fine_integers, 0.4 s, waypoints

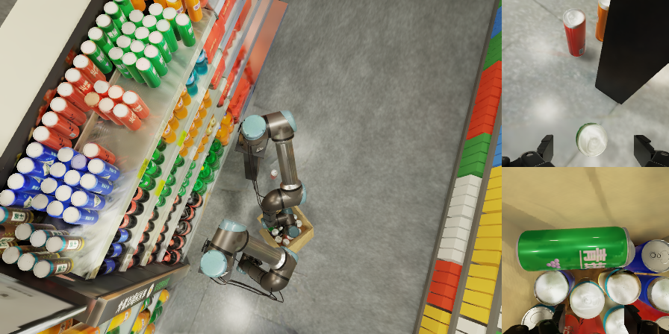R -346 40 217, 12 -8 -99, -55 -83 0, 65. L -169 295 236, 30 22 -93, 60 -80 0, 87. Camera -128 179 2610, 6 -21 -98, -96 -27 0
-34591,3978,21730,29616,-8887,2072,6528,-16938,29486,23555,-28227,-9364,-5460,8703

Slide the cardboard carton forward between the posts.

-33409,2765,16512,29552,-9009,2134,6521,-16933,29484,23552,-28225,-9349,-5481,8711
